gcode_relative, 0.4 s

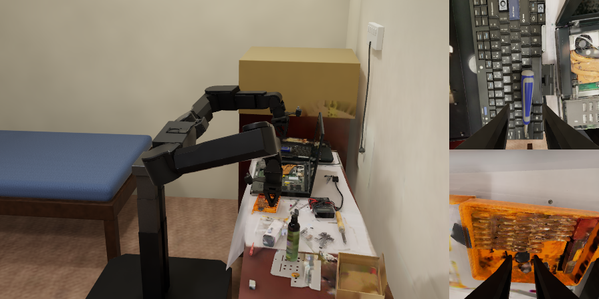R 483 -55 18, -1 0 -100, 2 100 0, 24. L 523 441 130, 28 -1 -96, -15 -99 -4, 37. Base. Camera 497 -1646 807, -11 93 -34, 99 12 0

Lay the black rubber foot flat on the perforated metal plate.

T1 G91 G1 X1.6 Y-0.1 Z-0.1 A0.0 B-0.5 C0.0 S25.1
T2 G91 G1 X0.0 Y0.0 Z0.0 A0.0 B0.0 C0.0 S37.6
